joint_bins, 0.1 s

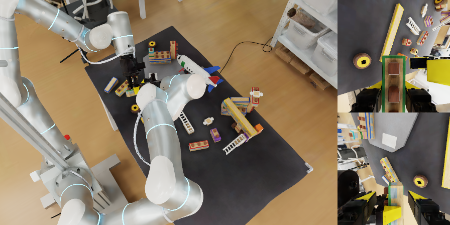R joints 17 -49 17 101 -4 47 48, 512 86 180, -25 70 -66, -24 -71 -66, 57. L joints -21 -29 26 118 -18 38 2, 464 110 160, -24 -71 -66, 24 -71 67, 31. Camera 181 -611 1260, 28 41 -87, 83 -56 0

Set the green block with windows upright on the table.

128 129 128 128 128 128 128 176 128 128 128 128 128 128 128 0
